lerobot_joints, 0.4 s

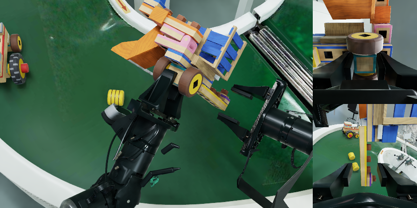R joints 8 99 -75 84 56 59, 402 -48 253, 39 88 -27, 89 -29 35, 51. L joints -47 85 -56 -36 -52 -73, 372 59 376, 89 -28 36, -24 39 89, 31. Camera 10 22 1019, 42 9 -90, 20 -98 0
{"right_j1.pos": 7.7, "right_j2.pos": 98.5, "right_j3.pos": -74.7, "right_j4.pos": 83.8, "right_j5.pos": 55.9, "right_j6.pos": 59.3, "right_grip.pos": 71, "left_j1.pos": -46.8, "left_j2.pos": 85.2, "left_j3.pos": -55.7, "left_j4.pos": -36.0, "left_j5.pos": -51.5, "left_j6.pos": -73.2, "left_grip.pos": 44}

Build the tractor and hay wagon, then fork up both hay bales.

{"right_j1.pos": 12.7, "right_j2.pos": 101.5, "right_j3.pos": -78.7, "right_j4.pos": 84.0, "right_j5.pos": 50.6, "right_j6.pos": 60.9, "right_grip.pos": 72, "left_j1.pos": -46.8, "left_j2.pos": 85.2, "left_j3.pos": -55.7, "left_j4.pos": -36.0, "left_j5.pos": -51.6, "left_j6.pos": -73.1, "left_grip.pos": 1}
